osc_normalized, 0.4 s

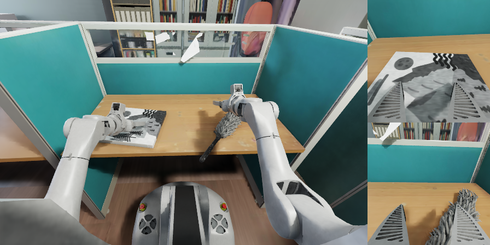R 511 -233 125, 89 -1 -45, 0 -100 3, 119. L 424 287 38, 81 -7 -59, -9 -100 0, 119. Base. Camera -230 25 561, 78 -3 -62, -1 -100 2

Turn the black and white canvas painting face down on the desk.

[0.000, 0.000, 0.000, 0.000, 0.000, 0.000, -0.99, -0.057, 0.049, -0.012, -0.005, -0.017, -0.004, -0.98, 0.000, 0.000, -0.001]
